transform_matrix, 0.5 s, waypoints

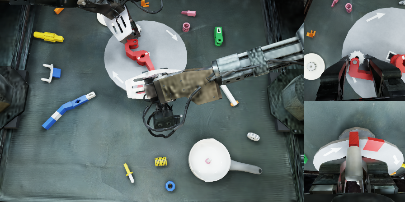R 27 -20 126, 46 9 -88, -18 98 1, 12. L 178 37 131, 21 -47 -86, -91 -41 0, 34. Camera -263 -23 776, 33 1 -95, 2 -100 0
right matrix: -0.868 -0.178 0.464 0.027 -0.155 0.984 0.089 -0.020 -0.472 0.006 -0.881 0.126; gripper: 0.012
left matrix: 0.349 -0.913 0.212 0.178 -0.781 -0.409 -0.472 0.037 0.518 -0.001 -0.856 0.131; gripper: 0.034

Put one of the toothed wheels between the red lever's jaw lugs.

right matrix: -0.869 -0.164 0.468 0.029 -0.142 0.987 0.081 -0.022 -0.475 0.004 -0.880 0.125; gripper: 0.000
left matrix: 0.354 -0.910 0.217 0.181 -0.783 -0.416 -0.463 0.042 0.512 -0.006 -0.859 0.130; gripper: 0.000
